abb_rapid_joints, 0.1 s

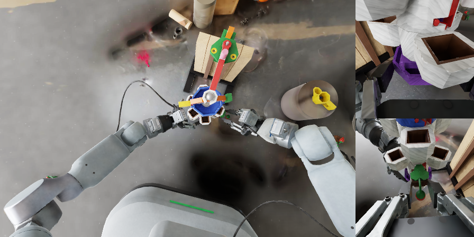R joints -51 47 -12 92 13 -10 -46, 383 -42 199, 15 76 -63, 98 -18 1, 28. L joints 62 -56 15 -71 -20 -21 20, 396 39 107, 54 -76 -35, -82 -58 -1, 84. Camera 289 69 967, 5 7 -100, 23 -97 -5
T_ROB_R: MoveAbsJ [-50.9,46.7,-12.0,91.7,13.2,-9.7,-45.8], vmax, fine, tool0;
T_ROB_R: g_MoveTo 27.6;
T_ROB_L: MoveAbsJ [61.9,-56.3,14.7,-71.0,-20.3,-20.9,20.5], vmax, fine, tool0;
T_ROB_L: g_MoveTo 83.8;

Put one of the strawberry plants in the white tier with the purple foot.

T_ROB_R: MoveAbsJ [-50.4,48.3,-13.1,91.8,11.9,-11.6,-44.7], vmax, fine, tool0;
T_ROB_R: g_MoveTo 0.0;
T_ROB_L: g_MoveTo 42.8;
